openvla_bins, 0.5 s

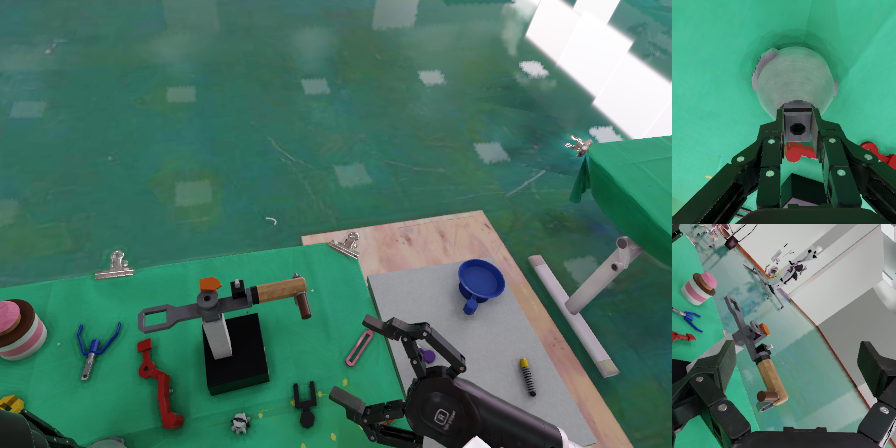R 10 150 475, -90 -41 17, 37 -90 -23, 96. L -349 326 566, 7 57 82, -68 -58 45, 22. Camera 763, 7 -65 -75

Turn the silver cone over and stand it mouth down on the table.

128 128 128 128 128 128 255 127 135 136 128 128 128 24
